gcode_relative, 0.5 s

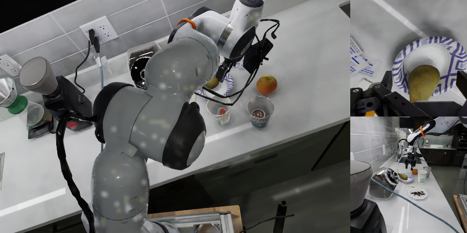R 572 -315 98, 7 26 -96, -78 62 11, 88. Camera -46 -298 925, 48 20 -85, -5 -97 -26

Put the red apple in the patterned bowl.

G91 G1 X-17.8 Y-51.4 Z8.3 A-5.9 B1.8 C-6.2 S88.4
